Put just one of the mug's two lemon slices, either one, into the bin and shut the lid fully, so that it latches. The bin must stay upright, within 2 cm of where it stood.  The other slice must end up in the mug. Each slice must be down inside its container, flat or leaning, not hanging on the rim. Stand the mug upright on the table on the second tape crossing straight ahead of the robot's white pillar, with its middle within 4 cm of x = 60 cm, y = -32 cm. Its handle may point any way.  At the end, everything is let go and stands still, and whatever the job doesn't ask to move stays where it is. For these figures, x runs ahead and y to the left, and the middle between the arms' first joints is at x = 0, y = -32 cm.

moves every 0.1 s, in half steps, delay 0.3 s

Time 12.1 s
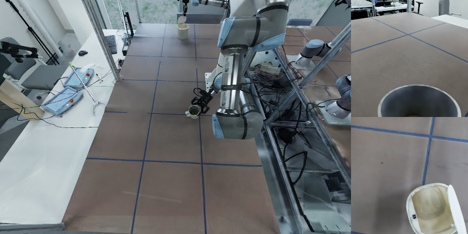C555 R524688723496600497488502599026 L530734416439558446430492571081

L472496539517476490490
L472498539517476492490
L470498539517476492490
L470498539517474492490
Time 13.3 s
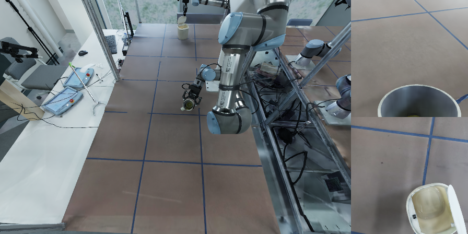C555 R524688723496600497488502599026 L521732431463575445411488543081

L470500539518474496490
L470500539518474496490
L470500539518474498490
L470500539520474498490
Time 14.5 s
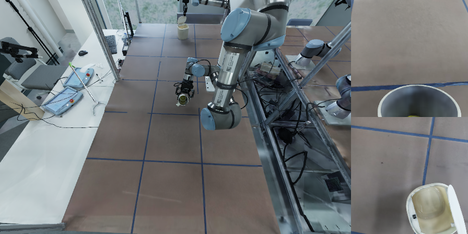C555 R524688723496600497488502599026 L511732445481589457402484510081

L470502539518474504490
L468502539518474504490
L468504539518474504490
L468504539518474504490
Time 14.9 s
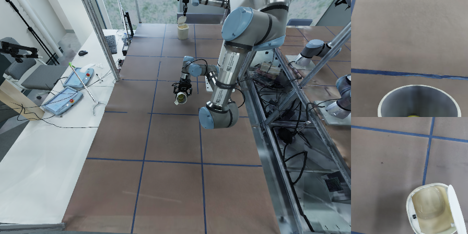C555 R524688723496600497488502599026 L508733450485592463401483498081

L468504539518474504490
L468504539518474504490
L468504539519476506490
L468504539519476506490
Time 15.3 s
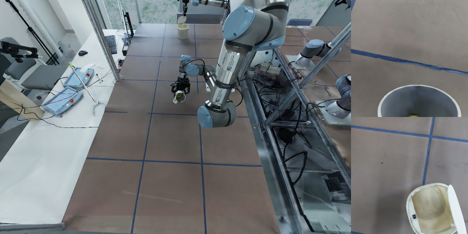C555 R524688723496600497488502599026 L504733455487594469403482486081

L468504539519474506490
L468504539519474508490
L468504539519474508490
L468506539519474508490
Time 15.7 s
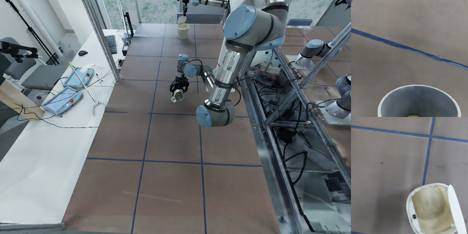C555 R524688723496600497488502599026 L501734460487596475405481475081

L467506537517474508490
L467506537517474508490
L466506539517474510490
L466506539517476510490
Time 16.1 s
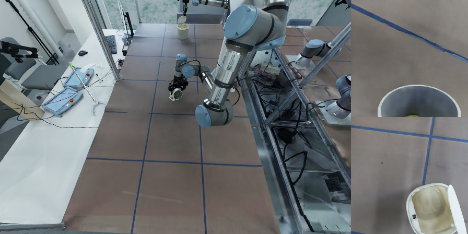C555 R524688723496600497488502599026 L498734465486597481409480464081

L466506539517476510490
L466506539515476511490
L465506537515474511490
L465506537515474513490
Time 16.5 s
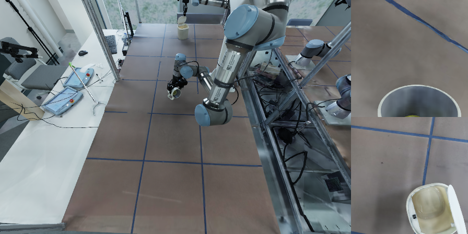C555 R524688723496600497488502599026 L494735470484598487414480453081

L465506537515474513490
L465506537515474513490
L467508537515474513490
L468508539513474513490
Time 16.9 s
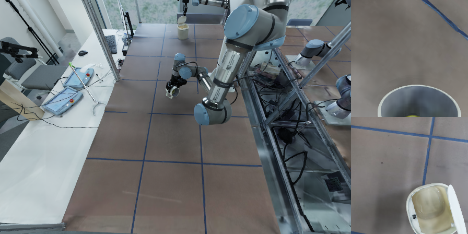C555 R524688723496600497488502599026 L491736474482598491419479444081

L468508539513476513490
L470510539513476515490
L470510541513476515490
L470510539513476515490
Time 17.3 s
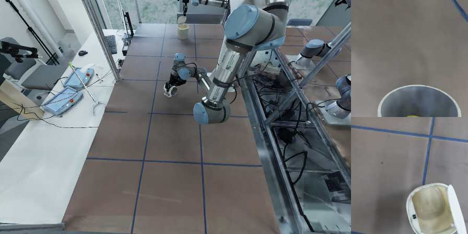C555 R524688723496600497488502599026 L487736479476597495428479434081

L470510539511476515490
L470510539511476515490
L470510539511476515490
L470510539511474515490
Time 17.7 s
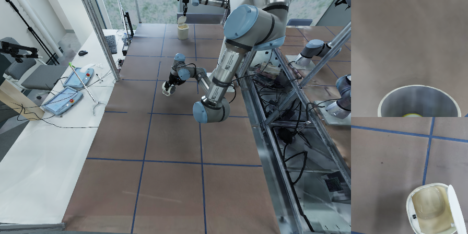C555 R524688723496600497488502599026 L483737484471596498436479426081

L470510539512474517490
L470510539509476515490
L477508530507482513490
L477508528507482511490
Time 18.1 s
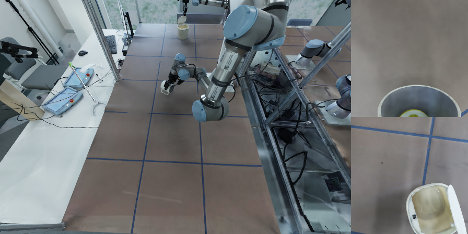C555 R524688723496600497488502599026 L480738488465594499446479419081

L478506526505484512490
L478506526505484512490
L480506524505484512490
L482506522505486510490
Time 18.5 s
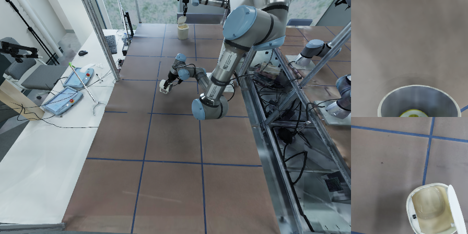C555 R524688723496600497488502599026 L477739492460592499453479414081

L484506520505488510490
L486506517505488510490
L486506517505488510490
L488506517503490510490
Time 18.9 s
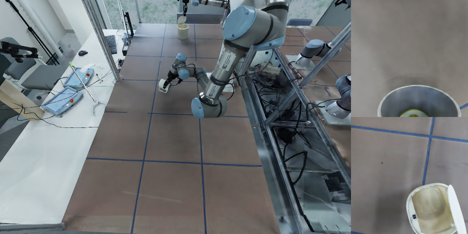C555 R524688723496600497488502599026 L475740495456590498461479411081

L487506515503490510490
L487506515503490508490
L489504513503492508490
L489504511503492506490
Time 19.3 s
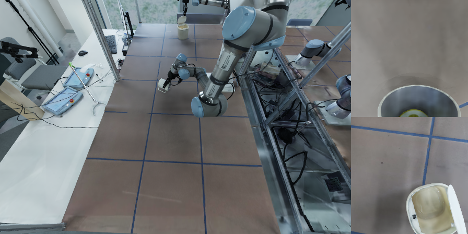C555 R524688723496600497488502599026 L473740497452588498465479408081

L491504511503494506490
L493504509503494510490
L495504509505494512490
L495504509506494516490
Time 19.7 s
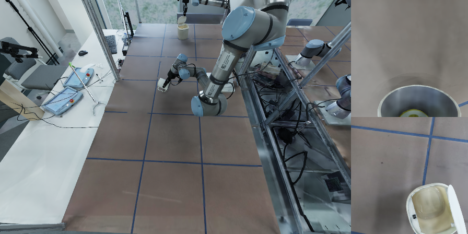C555 R524688723496600497488502599026 L472741498450586497469479407081

L497504508506494516490
L496506504506494518490
L496508502506494516490
L498508500506496518490
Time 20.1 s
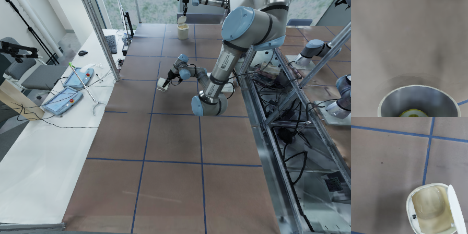C555 R524688723496600497488502599026 L472741500445584498473480406081

L502506498506498518490
L504506498506498518490
L504506496506498518490
L506506495506500518490
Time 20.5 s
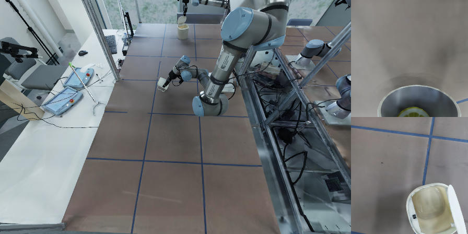C555 R524688723496600497488502599026 L471741501440580499476481405081

L504506496504500518490
L504504496503500514490
L502504496501500508490
L500504496
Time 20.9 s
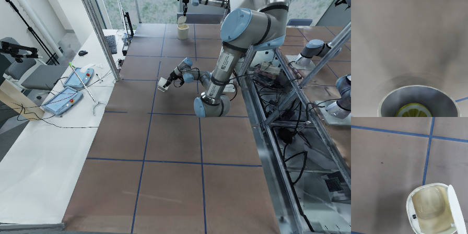C555 R524688723496600497488502599026 L472741501435576501477482404081

L500504496
L500504496
L500504496
L500502496
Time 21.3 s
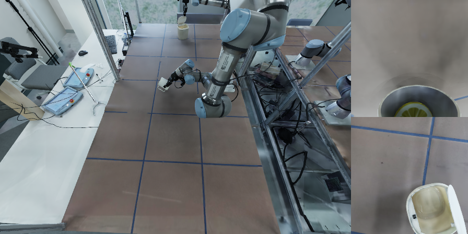C555 R524688723496600497488502599026 L472741500431573502478482404081

hold
hold
hold
hold
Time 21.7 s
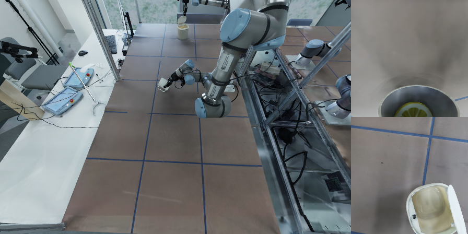C555 R524688723496600497488502599026 L472742500431573501478481404081

hold
L498498502503500508490
L498498502506500516490
L496496502511500531490
L498498502514500545490
L500500500508500523490
L502500500500500496490
L504502500491500473490
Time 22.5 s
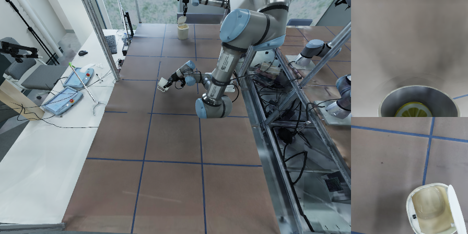C555 R524688723496600497488502599026 L472742500427568503479482404081

L506504499486500457490
L500496502488500463490
L500494502492500475490
L500494502496500484490
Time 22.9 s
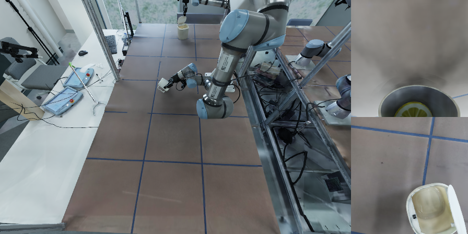C555 R524688723496600497488502599026 L472743500425566503480482404081

L498494504499500492490
L498494504
L498494504
L498494504
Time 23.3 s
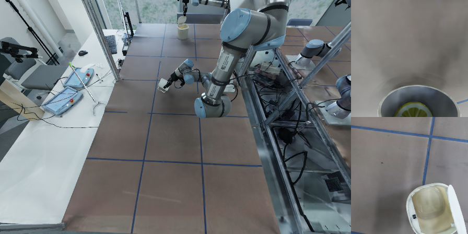C555 R524688723496600497488502599026 L473743499435576500477480405081

L498496502
hold
hold
hold
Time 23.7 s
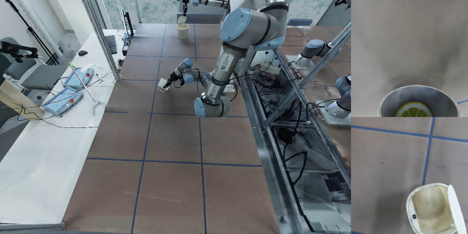C555 R524688723496600497488502599026 L472742500436576500477481405081

hold
L500500500506500518490
L498500500509500533490
L500502500515500547490
L502504498518498557490
L504504496509498529490
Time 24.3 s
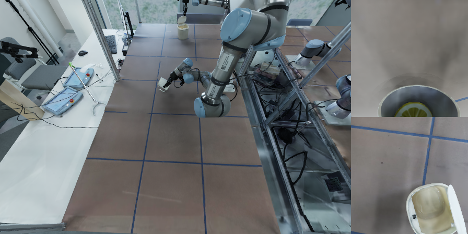C555 R524688723496600497488502599026 L472741500433574502478482404081

L506506495500498500490
L507508493491500473490
L508510495484500457490
L504502498486500463490
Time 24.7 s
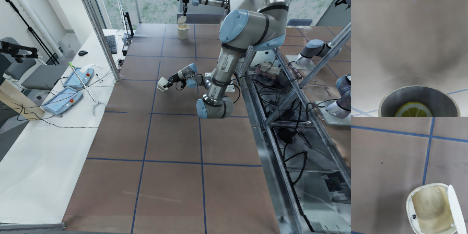C555 R524688723496600497488502599026 L471741501421561505481483403081

L504502498491500473490
L504500498494500484490
L502500498497500490490
hold
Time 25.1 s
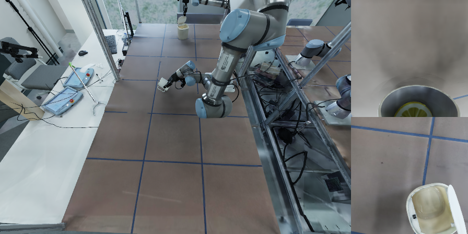C555 R524688723496600497488502599026 L472742500431572501479481404081

hold
hold
hold
hold
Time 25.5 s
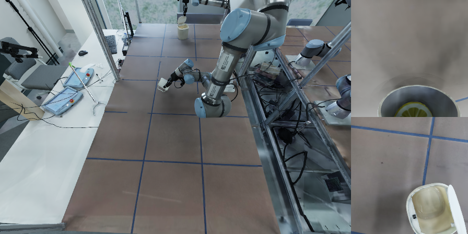C555 R524688723496600497488502599026 L472742500433575501478481404081

hold
hold
L500500502506500518490
L498498502511500533490
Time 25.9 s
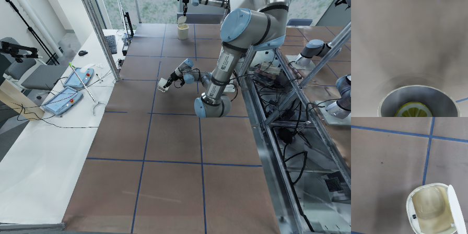C555 R524688723496600497488502599026 L472742500434575500478481404081

L500500502517500549490
L502504498518500557490
L504504496509500529490
L506506495500500500490
L507506493491500473490
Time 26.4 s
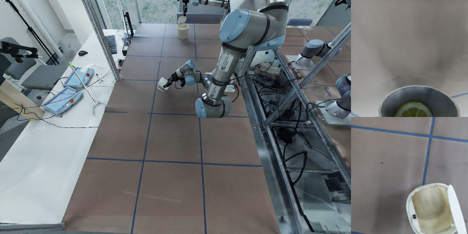C555 R524688723496600497488502599026 L471741501424565504480483403081

L508508495486500457490
L504502496488500463490
L504500498491500473490
L502500498494500484490
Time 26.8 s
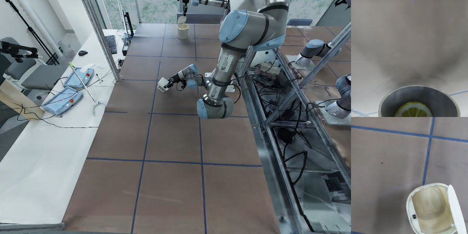C555 R524688723496600497488502599026 L472742500422563504481483403081

L502500498497500492490
hold
hold
hold
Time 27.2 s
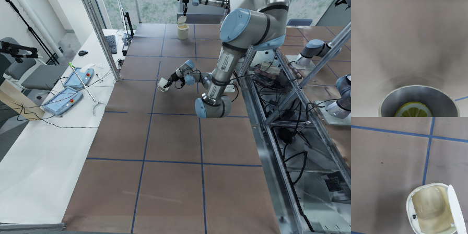C555 R524688723496600497488502599026 L472742500431573501478481404081

hold
hold
hold
L498498502506500516490
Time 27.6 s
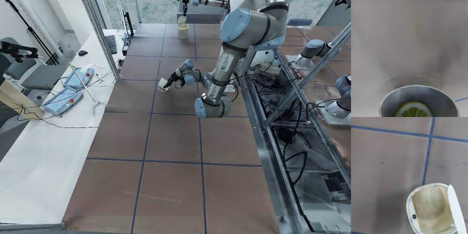C555 R524688723496600497488502599026 L472742500432573501478481404081

L498498502511500533490
L498498502515500547490
L502504498518500557490
L504504496509500529490
L506506495500500500490
L507508493492500475490
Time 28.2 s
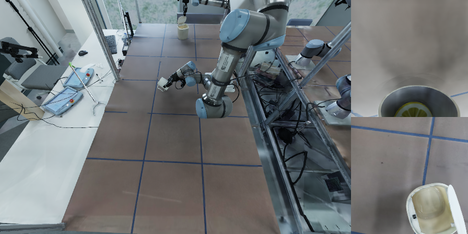C555 R524688723496600497488502599026 L471741501422563505480483403081

L508508495486500457490
L502502496488500463490
L502500498491500473490
L502500498494500484490
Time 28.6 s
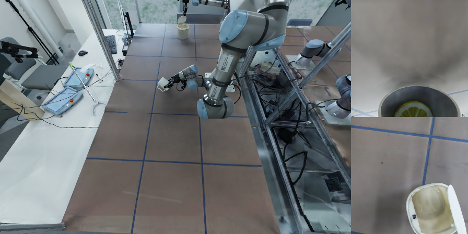C555 R524688723496600497488502599026 L472742500422563504480483403081

L502500498497500492490
hold
hold
hold
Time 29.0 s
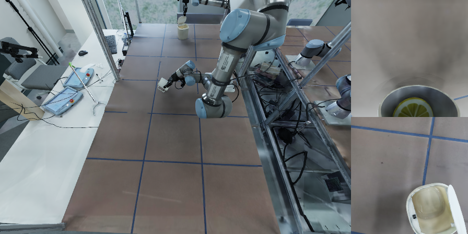C555 R524688723496600497488502599026 L472742500430571502478482404081

hold
hold
hold
L498500502506500516490
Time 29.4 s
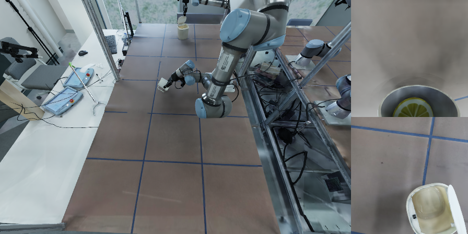C555 R524688723496600497488502599026 L472742500430572502478481404081

L498498502509500529490
L498500502514500545490
L502502498517500555490
L504504496509500527490
L506504495500498500490
L507508493491498473490
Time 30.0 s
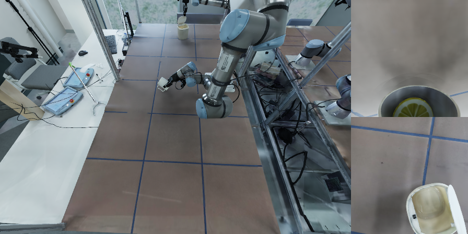C555 R524688723496600497488502599026 L471741501422562505481483403081

L508508495486500457490
L504502496488500463490
L502500498491500473490
L502500498494500484490
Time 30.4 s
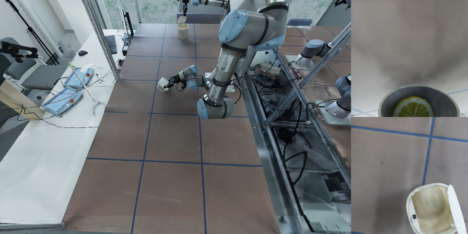C555 R524688723496600497488502599026 L472742500422562504481483403081

L502500500497500492490
hold
hold
hold
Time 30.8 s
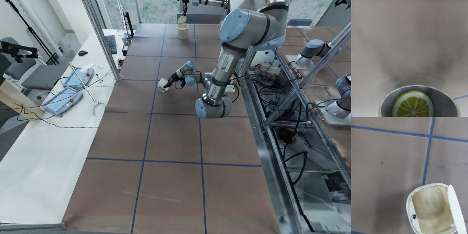C555 R524688723496600497488502599026 L472742500429570502479482404081

hold
hold
hold
L498500500505500514490
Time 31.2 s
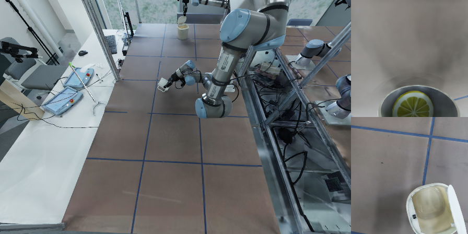C555 R524688723496600497488502599026 L472742500430571502479482404081

L498498500509500527490
L498500500514500541490
L502504496517500553490
L504504496509500527490
L506506495500500498490
L507506493489500473490
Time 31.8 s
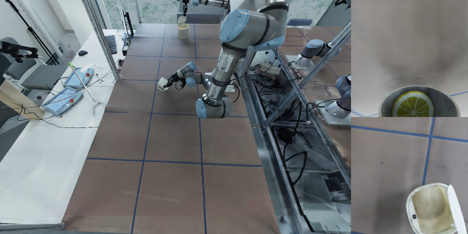C555 R524688723496600497488502599026 L472741501423564504480483403081

L507508493484500457490
L502502496486500463490
L502500498491500473490
L502500498494500484490
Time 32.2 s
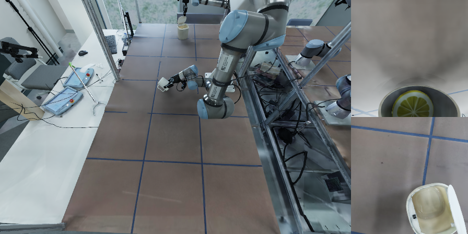C555 R524688723496600497488502599026 L472742500422562505481483403081

L502500498497500492490
hold
hold
hold
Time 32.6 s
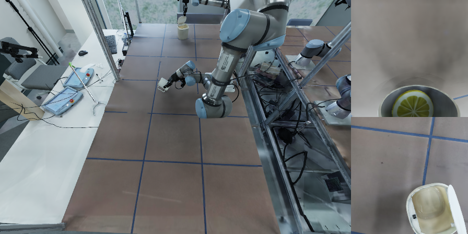C555 R524688723496600497488502599026 L472742500429570502479481404081

hold
hold
hold
L498500502506500516490
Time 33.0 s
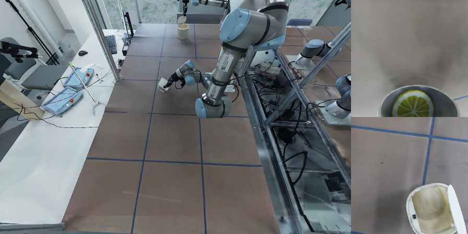C555 R524688723496600497488502599026 L472742500430571502478481404081

L498498502511500529490
L498500502516500545490
L502502498517500555490
L504504496509498527490
L506506495500498498490
L507508493491498473490
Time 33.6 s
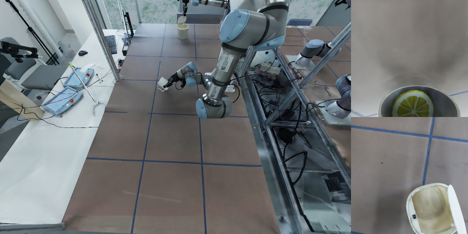C555 R524688723496600497488502599026 L471741501423563505480483403081

L508508495486500457490
L502502496488500463490
L502500498491500473490
L502500498494500484490
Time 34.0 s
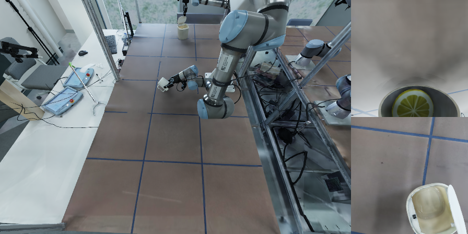C555 R524688723496600497488502599026 L472742500421562505481483403081

L502500500497500492490
hold
hold
hold
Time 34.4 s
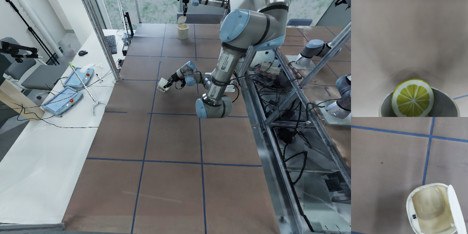C555 R524688723496600497488502599026 L472742500428570502479482404081

hold
hold
hold
L496498500495500486490
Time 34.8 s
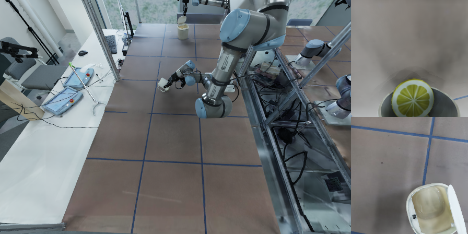C555 R524688723496600497488502599026 L472742500429571502479482404081

L492496501491500471490
L488494503486500457490
L486492503483498447490
L490488505485490447490
L495484507485482447490
L501480508489470453490
L507476507490460457490
